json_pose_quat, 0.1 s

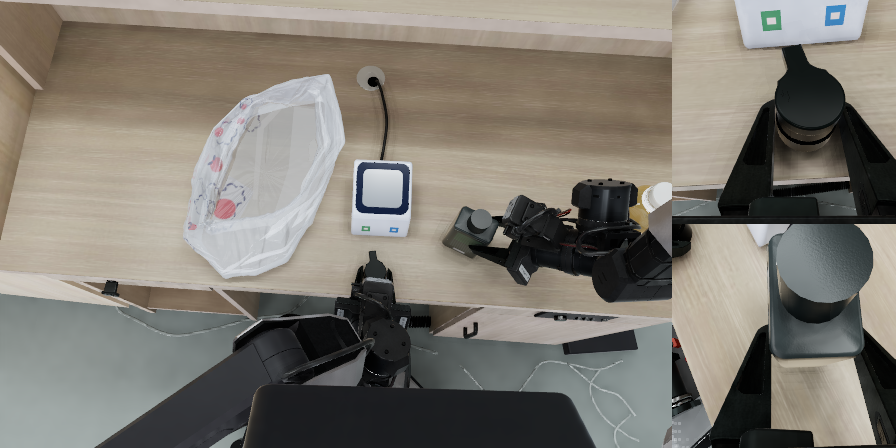R 369 -198 69, 35 70 -63, 89 -45 0, 43. L 316 -33 16, 91 -10 -41, -11 -99 -1, 35. Camera 142 26 832, 30 0 -95, 1 -100 0
{"right": {"position": [0.369, -0.198, 0.069], "rotation": [0.229, -0.768, -0.472, -0.367], "gripper": 0.043}, "left": {"position": [0.316, -0.033, 0.016], "rotation": [0.027, 0.838, -0.048, 0.544], "gripper": 0.035}}

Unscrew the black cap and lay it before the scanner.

{"right": {"position": [0.369, -0.198, 0.068], "gripper": 0.073}, "left": {"position": [0.316, -0.033, 0.015], "gripper": 0.065}}
